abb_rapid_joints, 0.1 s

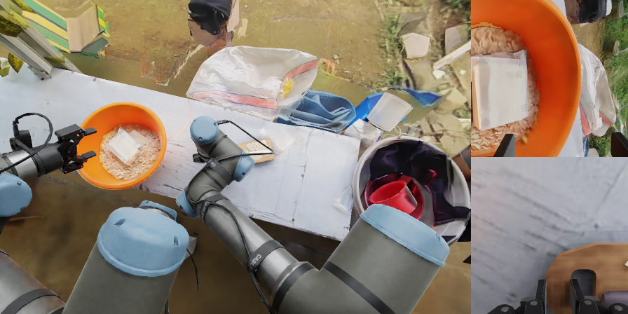R joints -29 -120 -96 -54 91 35, 413 182 32, 0 0 -100, 44 -90 0, 25. L joints -6 -73 -128 -92 47 23, 342 532 210, 66 -33 -67, 65 -19 74, 87. Camera 220 50 923, 24 6 -97, 24 -97 0
T_ROB_R: MoveAbsJ [-28.7,-120.1,-96.4,-54.4,91.4,35.0], vmax, fine, tool0;
T_ROB_R: g_MoveTo 24.7;
T_ROB_L: MoveAbsJ [-5.9,-73.2,-128.0,-91.7,47.1,23.4], vmax, fine, tool0;
T_ROB_L: g_MoveTo 87.2;

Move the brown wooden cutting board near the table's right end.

T_ROB_R: MoveAbsJ [-28.7,-118.3,-95.5,-56.7,91.4,35.0], vmax, fine, tool0;
T_ROB_R: g_MoveTo 0.0;
T_ROB_L: g_MoveTo 87.4;
